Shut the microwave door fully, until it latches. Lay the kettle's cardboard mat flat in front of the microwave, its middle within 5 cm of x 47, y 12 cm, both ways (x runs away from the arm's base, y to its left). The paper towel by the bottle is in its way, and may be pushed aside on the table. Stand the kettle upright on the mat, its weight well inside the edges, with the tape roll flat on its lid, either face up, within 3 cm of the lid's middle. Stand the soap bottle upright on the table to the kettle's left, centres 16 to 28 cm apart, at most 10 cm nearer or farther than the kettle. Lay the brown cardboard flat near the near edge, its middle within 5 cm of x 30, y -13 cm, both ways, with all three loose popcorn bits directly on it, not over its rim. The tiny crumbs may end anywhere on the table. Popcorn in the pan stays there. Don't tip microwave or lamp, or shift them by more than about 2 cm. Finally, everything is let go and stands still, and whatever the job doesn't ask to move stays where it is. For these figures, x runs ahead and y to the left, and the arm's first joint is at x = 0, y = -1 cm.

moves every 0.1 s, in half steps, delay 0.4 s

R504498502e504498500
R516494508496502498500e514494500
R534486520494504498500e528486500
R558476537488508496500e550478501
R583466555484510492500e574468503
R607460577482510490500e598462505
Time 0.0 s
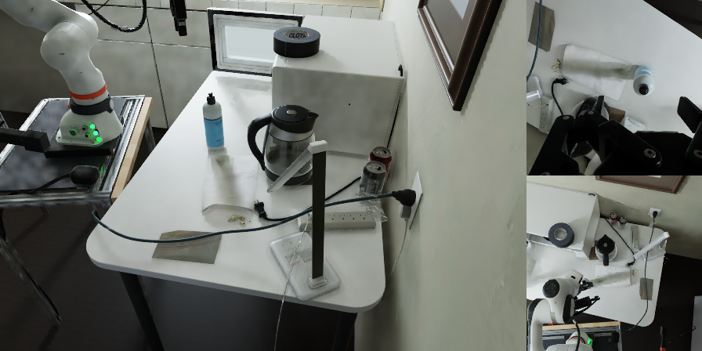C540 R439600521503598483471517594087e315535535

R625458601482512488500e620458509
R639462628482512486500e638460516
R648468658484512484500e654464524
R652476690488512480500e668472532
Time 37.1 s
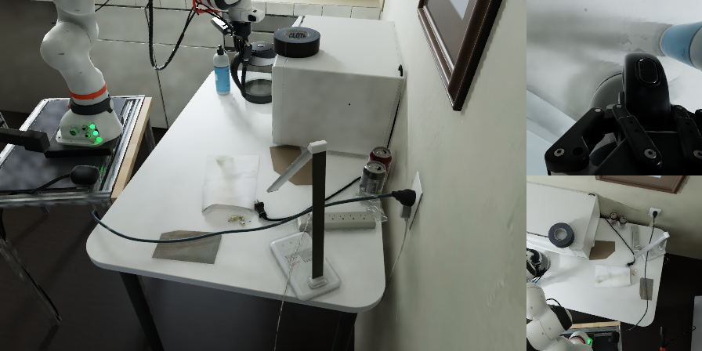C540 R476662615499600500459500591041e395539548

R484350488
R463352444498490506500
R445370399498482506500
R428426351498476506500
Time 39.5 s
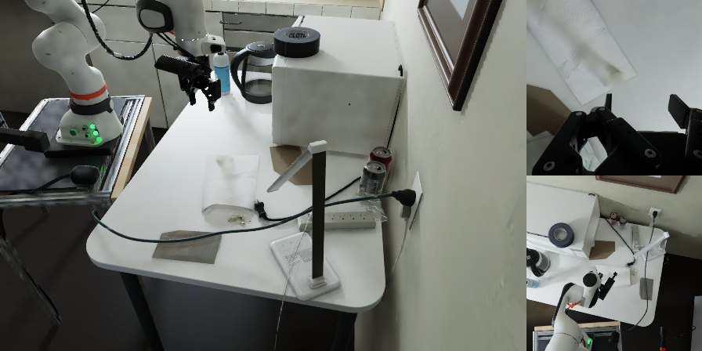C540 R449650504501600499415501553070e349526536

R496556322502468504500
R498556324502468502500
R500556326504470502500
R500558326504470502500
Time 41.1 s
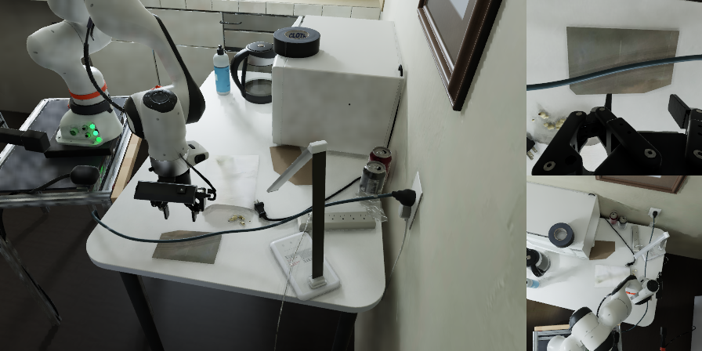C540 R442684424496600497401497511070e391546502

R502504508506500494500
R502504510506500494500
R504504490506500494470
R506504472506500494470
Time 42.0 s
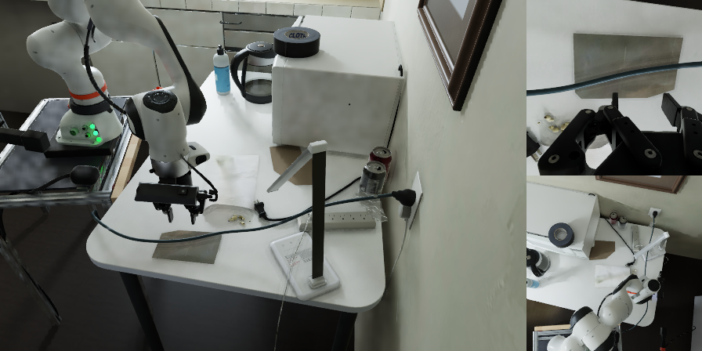C540 R443683421498600496401498511051e392547500

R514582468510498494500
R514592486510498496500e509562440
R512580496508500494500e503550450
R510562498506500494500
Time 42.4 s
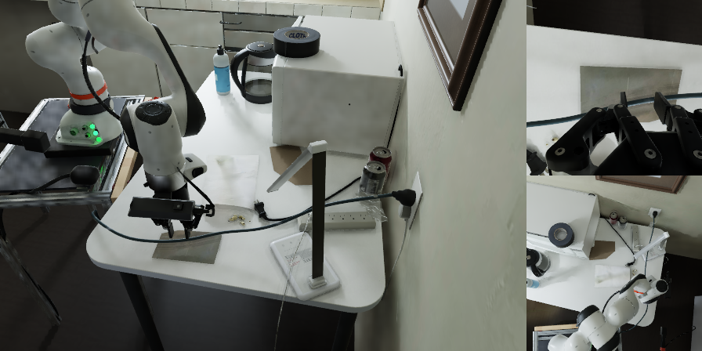C540 R444685409499600495401499511039e393552495

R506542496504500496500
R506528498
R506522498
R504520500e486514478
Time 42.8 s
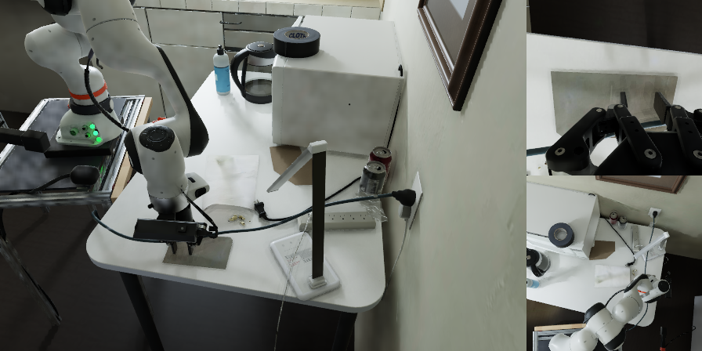C540 R445696407499600498401499510039e395560488

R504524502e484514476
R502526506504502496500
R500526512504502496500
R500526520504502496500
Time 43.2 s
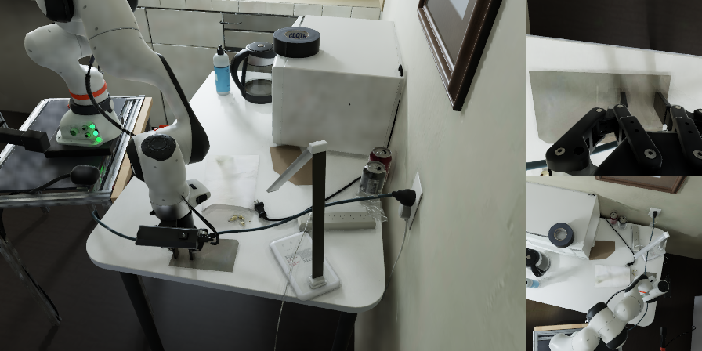C540 R445700406499600498401499510039e396563486

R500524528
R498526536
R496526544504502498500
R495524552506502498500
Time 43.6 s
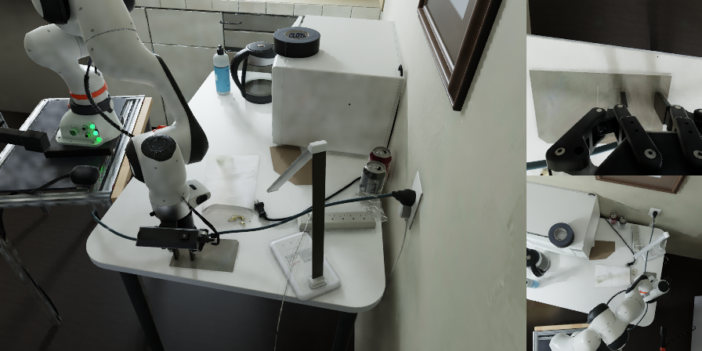C540 R445700406500600498400500509039e394563485

R495524556506502498500
R495524562508502498500
R493524566508502500500
R491524568510502500500
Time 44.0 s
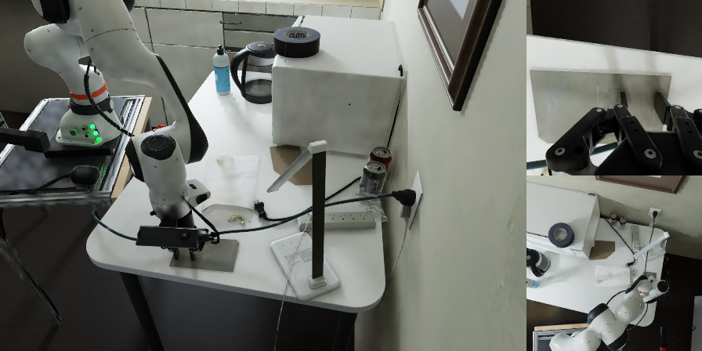C540 R445700406500600497400501509039e394562485

R489524568510502500500e488486502
R487524562510502500500
R485524556510502500500
R483524550510502500500
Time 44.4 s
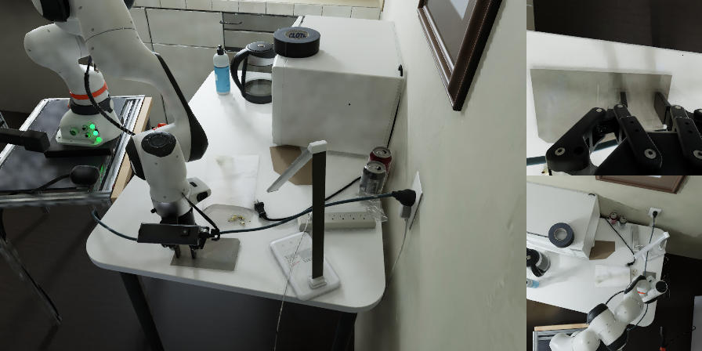C540 R446700407501600496400502509039e394561486

R483524548510502500500
R483524546510502500500
R483524546510502500500
R483524546510502502500
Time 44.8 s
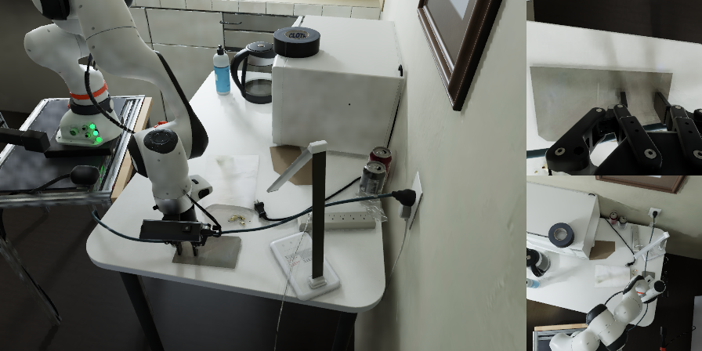C540 R447700409501600495400502510039e394560487

R483524546510502502500
R496494520506500500500
R506464496500500500500
R532464480504500500500
R556464469508502500500
R554476475510502500500
R558500473510502500500
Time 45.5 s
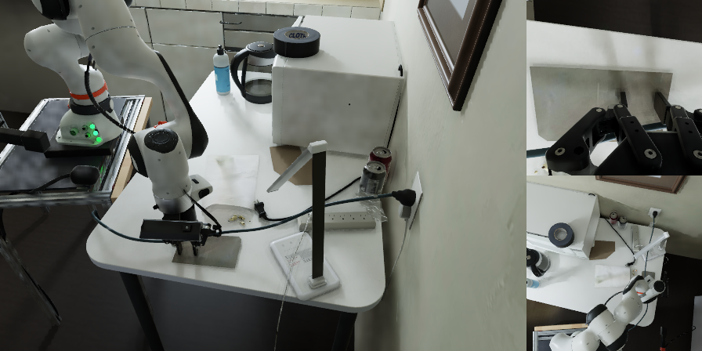C540 R447700409501600495400502509039e394560487

R558522471512502502500
R542540480510502502500
R528546486508502500500
R514544496508502500500
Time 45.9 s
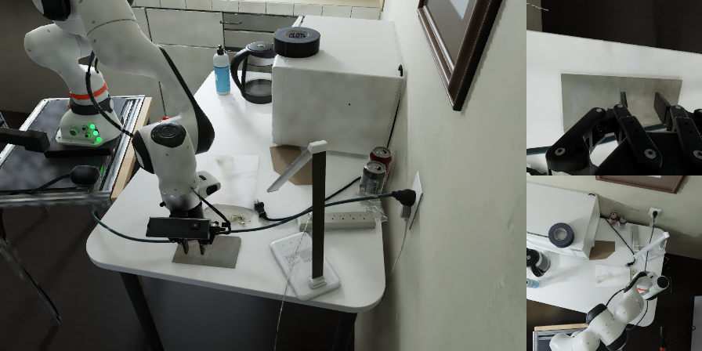C540 R453693405502600495400502509039e394562486

R506538502508504500500
R504528502508504500500
R504524502506504498500
R502522504506502498500
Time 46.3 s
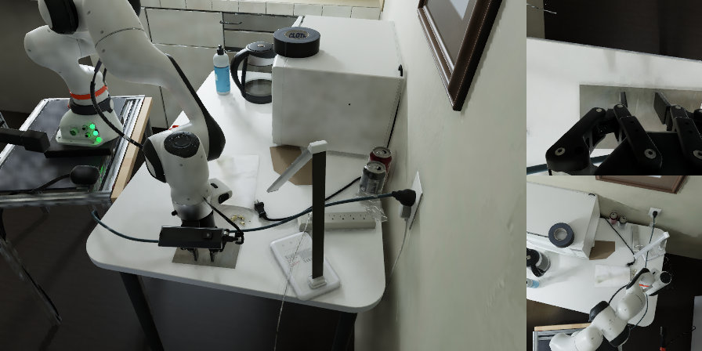C540 R459697402501600497400501509039e397568484

R502526508506502498500
R500526512506502498500
R500526518506502498500
R500526526506502498500
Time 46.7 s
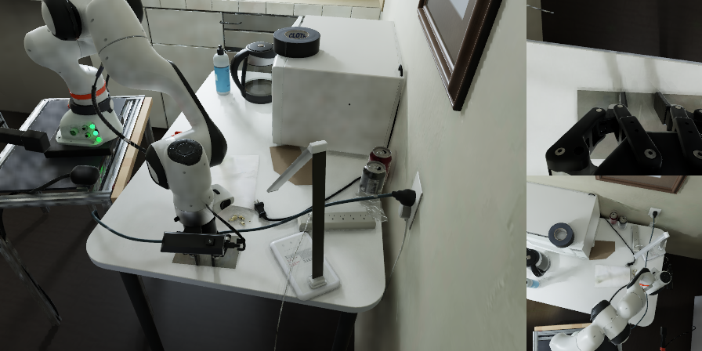C540 R459700401500600497400501509039e398570483

R500526536506502498500
R498526544506502498500
R497526554506502498500e490488500
R497524564506502498500
R495524574508502498500
R491526580510502498500
R487526578510502500500
R485526574510502500500
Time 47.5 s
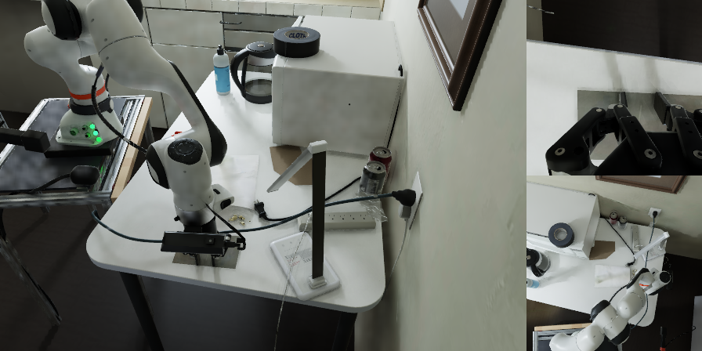C540 R460700402500600496400501509039e398570483

R483526566510502500500
R481526566510504500500
R481526566510504502500
R481526568512504502500
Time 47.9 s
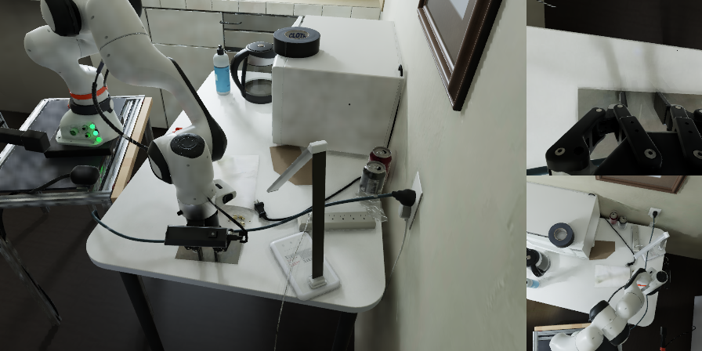C540 R461700405501600495400502509039e398568484

R481526568512502502500
R481526560510502502500
R479526554510502502500
R481526550510502502500
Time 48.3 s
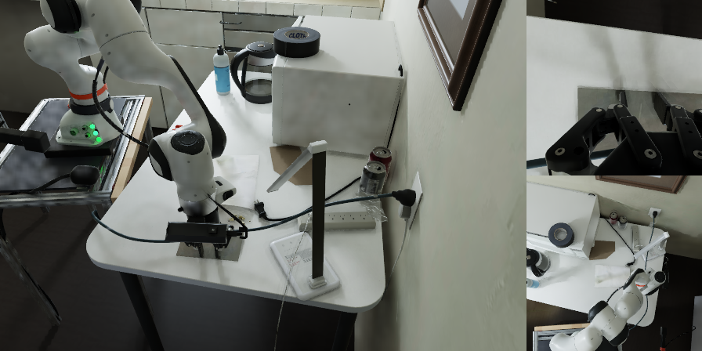C540 R461700408502600495400502509039e398567485

R481526548510502502500
R481526548510502500500
R481526548510502500500
R481526548510502502500
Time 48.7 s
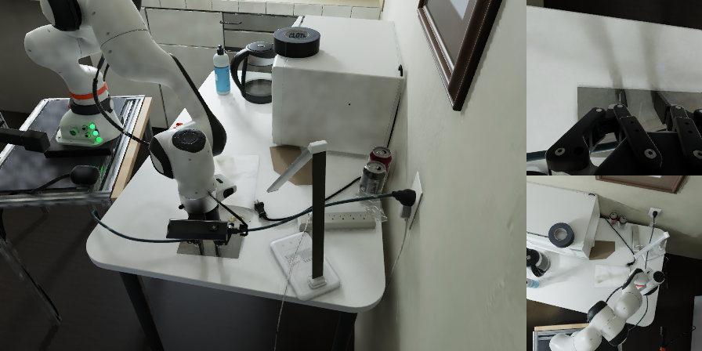C540 R461700410501600496400502509039e398566486

R481526548510502502500
R481526546510502502500
R490492524506502500500
R500460500500500500500
R500432502
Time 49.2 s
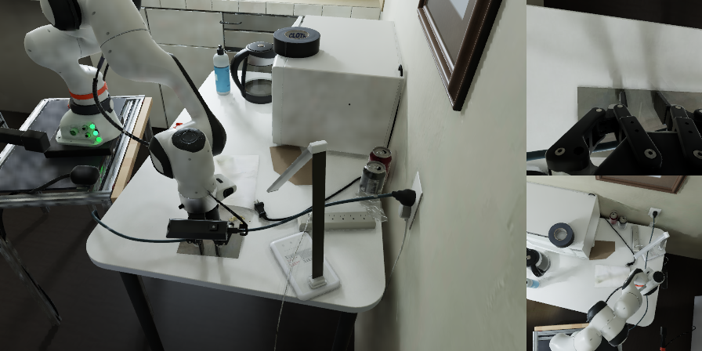C540 R461700410502600495400502509039e398565486

R498406506
R492416542506502502500
R483438576510504502500
R477464584512504504500
R473496600512502504500
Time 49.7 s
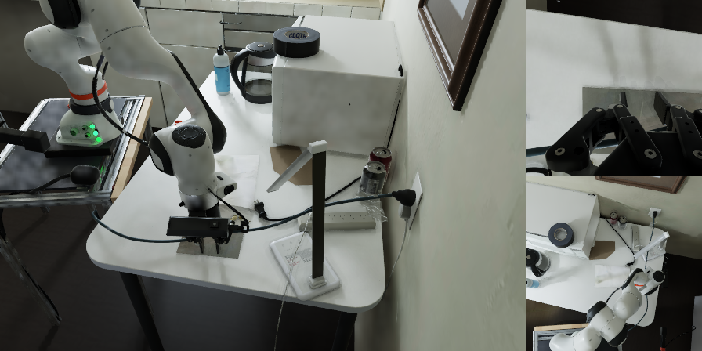C540 R462696409502600494400503508039e397564487

R471514606514502504500
R473542584512504502500
R479560560508504500500
R484558536506504498500
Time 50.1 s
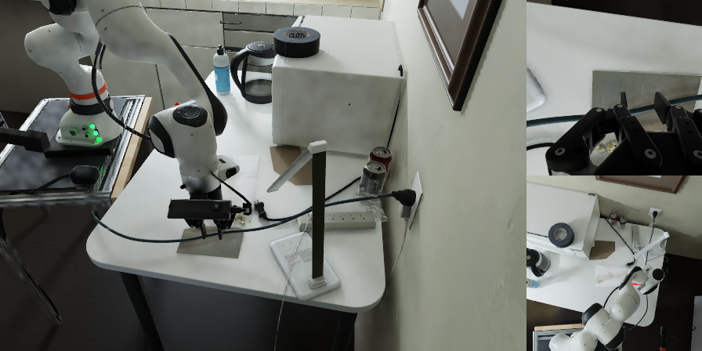C540 R463688414502600494400503509039e395558490

R490554522504504498500e496518478
R494542514504504496500e496516478
R496532510
R496526508
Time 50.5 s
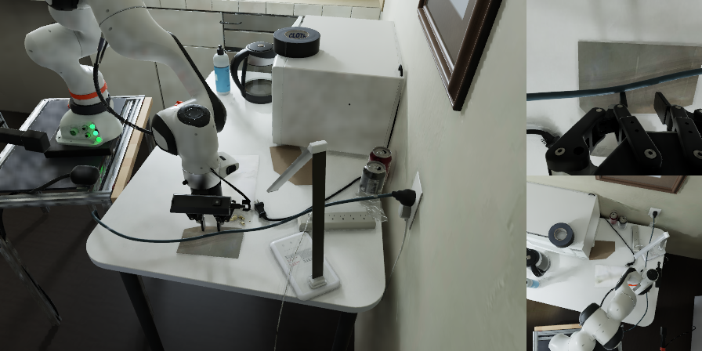C540 R461693423500600498400500509039e396557492

R496522508
R496520510
R494522514
R492522520504506498500
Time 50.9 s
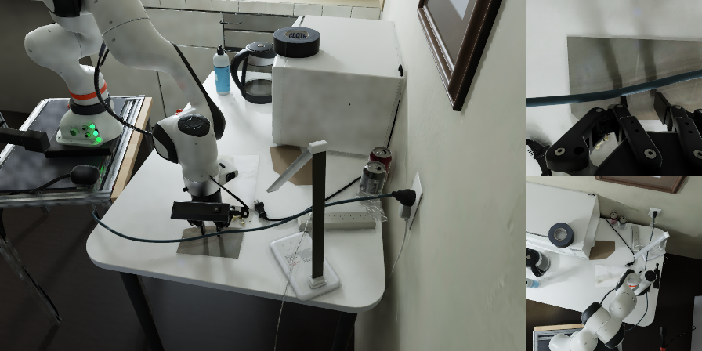C540 R460699425500600498400500510039e397559490

R488522526504508498500
R484522534504510498500
R480522542504512498500
R475522552506512500500
R471522560506514500500
R467522570508514502500
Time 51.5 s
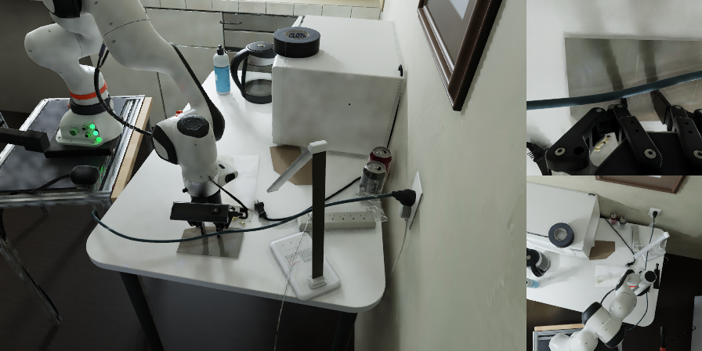C540 R460700425500600498401501511039e397559490

R463522576508516502500
R459522580510516502500
R457522582510516502500
R455520582510516502500
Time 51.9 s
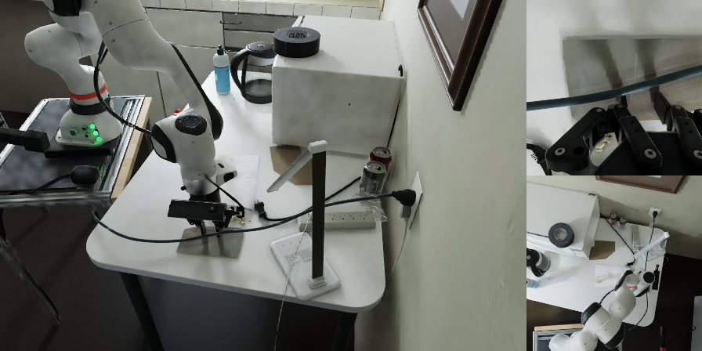C540 R460700425502600496401503516039e396558491

R453520581510518502500
R453520579508518504500
R453520577508518504500
R453518575508518504500
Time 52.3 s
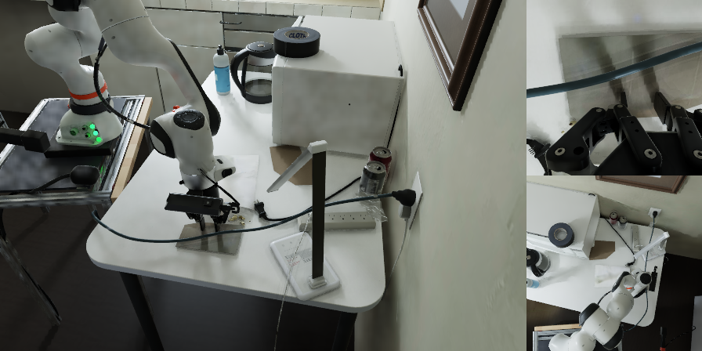C540 R459700430502600496403503522039e396556493

R453518575508518502500
R455516564508512502500
R455516560508512502500
R457516556508512502500
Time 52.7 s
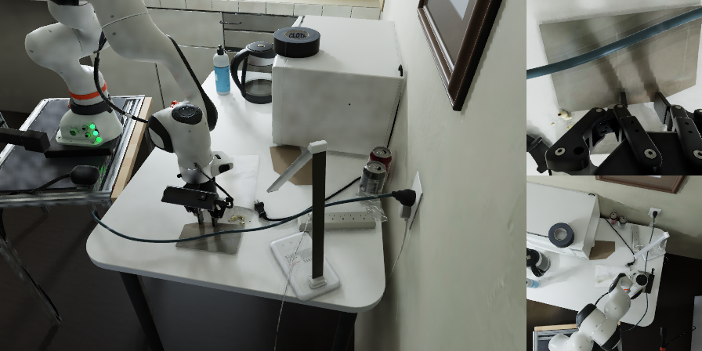C540 R457700436502600496404503529039e395553496

R459516554508512502500
R463516550508510504500
R465516548508510504500
R465516548506510502500
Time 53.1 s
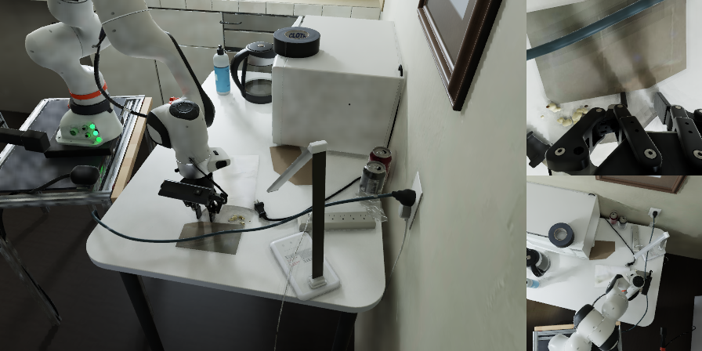C540 R455700441502600496406503534039e395551498

R465516550506510502500
R463516552506510502500
R465516548508508502500
R468516542508508504500
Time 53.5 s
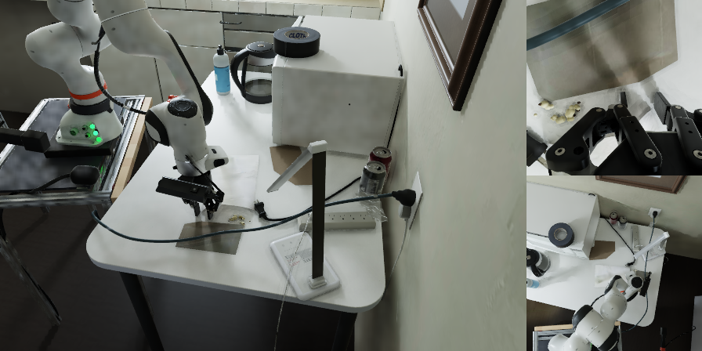C540 R453700443502600497407503537039e394550499

R472516536508506504500
R472516534506506504500
R472516534506504502500
R474516534506504502500e492496498
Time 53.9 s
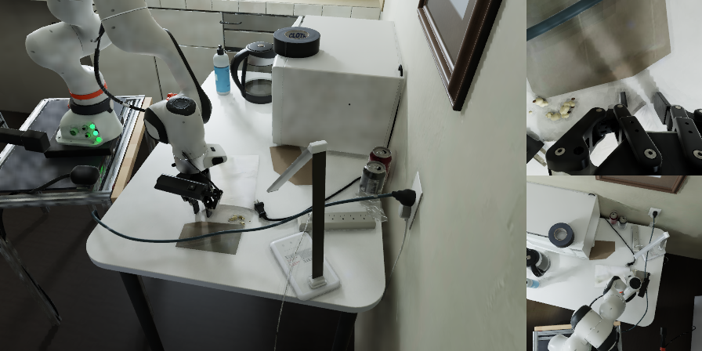C540 R452700445502600496408503539039e394549500

R474516534508504502500
R474516534508504504500
R474516534508502504500
R474516534508502504500
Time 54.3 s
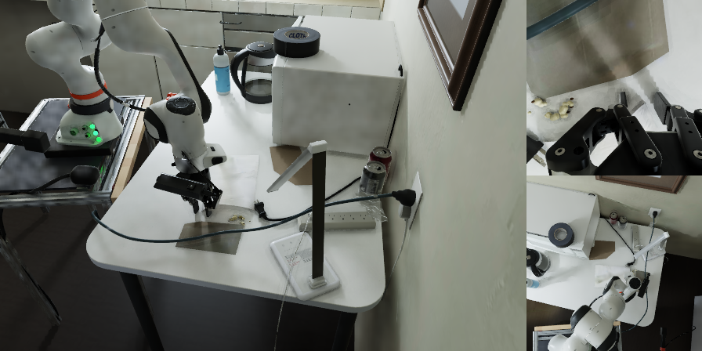C540 R452700446502600496408503540039e394549500

R488490514504500502500
R502464494500498500500
R514460468502484500500
R523460442504474502500
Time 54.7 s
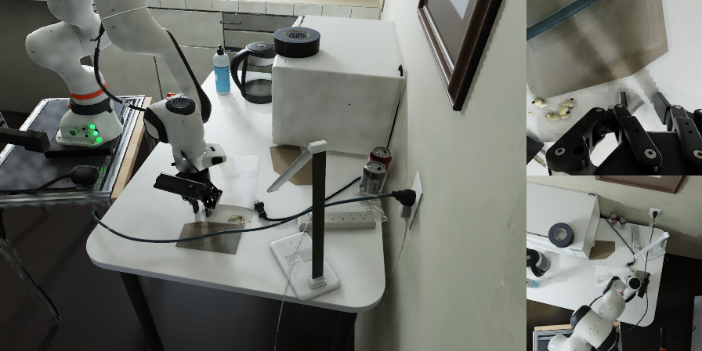C540 R452700446502600496409504541039e394549500

R517470444506474502500
R517484434508470504500
R523500430510464504500
R523510440510468504500
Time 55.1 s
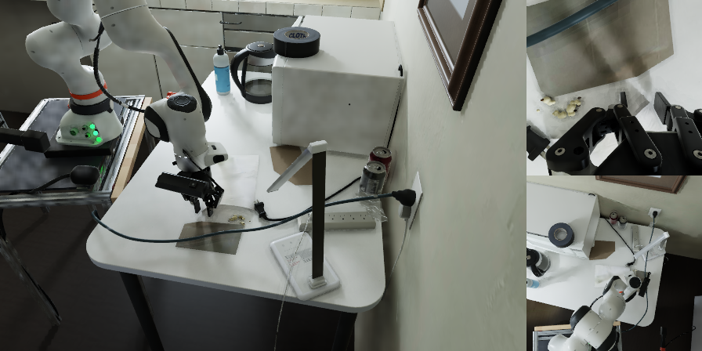C540 R454698443503600495407504537039e393549500

R525524446510472502500
R521532454510474502500
R514538472508482502500
R510540486508488502500
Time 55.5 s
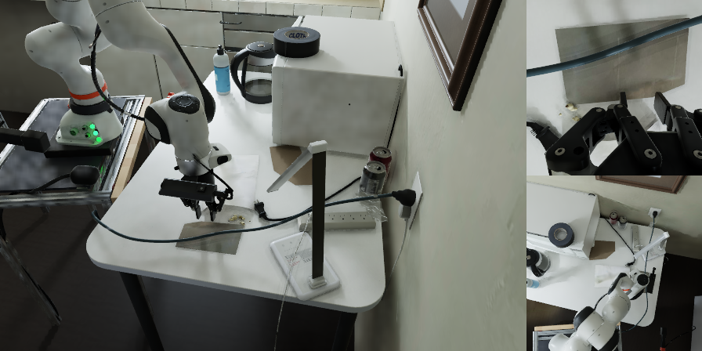C540 R457693433502600495403503523039e392551497

R504538498508492502500
R502532504508494500500
R500526506506496500500
R500522504506498500500
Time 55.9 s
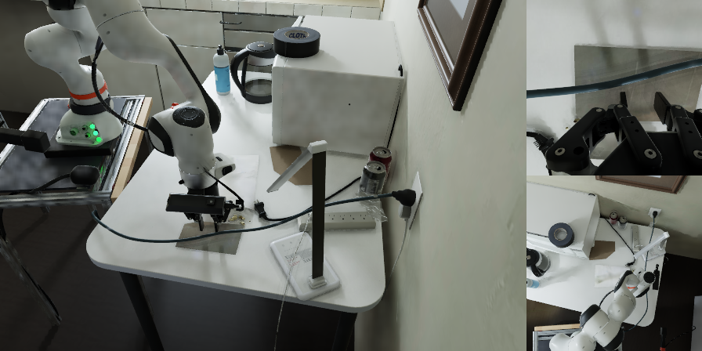C540 R460696426501600496401502513039e394556492

R498522506506498500500e492514480
R498524508e492514480
R494524516506504500500
R490524522506508498500
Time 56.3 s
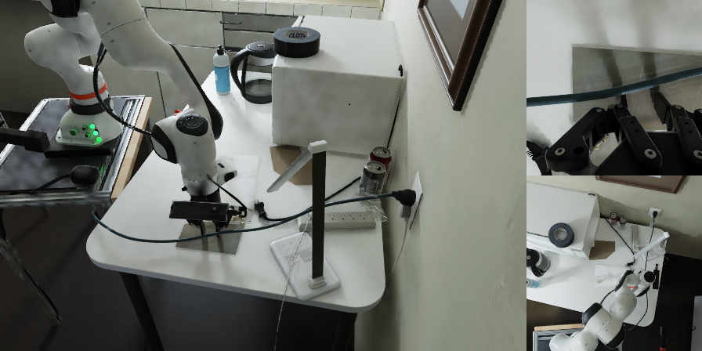C540 R460700425501600497401501511039e396559490

R486524530506510498500
R482524538506512498500
R475524548506514500500
R471524558506516500500
